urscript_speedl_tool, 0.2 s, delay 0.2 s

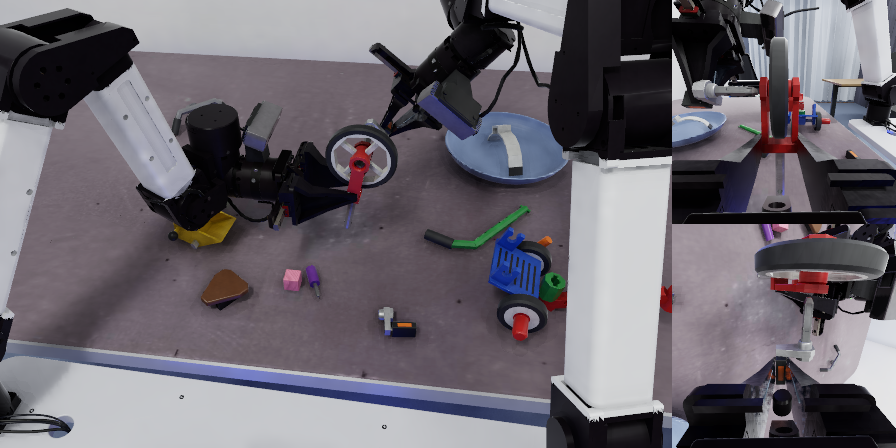R 63 409 655, -59 79 14, -78 -61 13, 10. L 13 449 576, 98 -1 -20, -20 1 -98, 34. Camera 550, -1 66 75, 100 1 0

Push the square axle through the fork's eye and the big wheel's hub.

speedl(in_tool([0.027, -0.003, 0.001, 0.00, 0.00, 0.00]), a=5) # right
rq_move(255) # right
speedl(in_tool([0.000, 0.000, 0.000, 0.00, 0.00, 0.00]), a=5) # left
rq_move(196) # left
